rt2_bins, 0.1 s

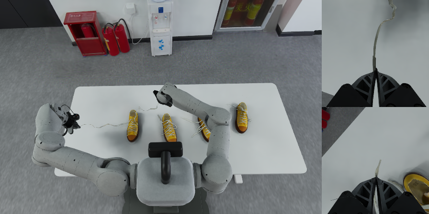R 543 21 144, 34 15 -93, -58 -75 -33, 3. L 360 553 137, 9 -17 -98, -94 -34 -3, 3. Camera -129 1 1268, 49 2 -87, -1 -100 -2

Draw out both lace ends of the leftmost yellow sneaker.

0 127 143 119 129 127 134 255 130 121 119 127 124 127 255
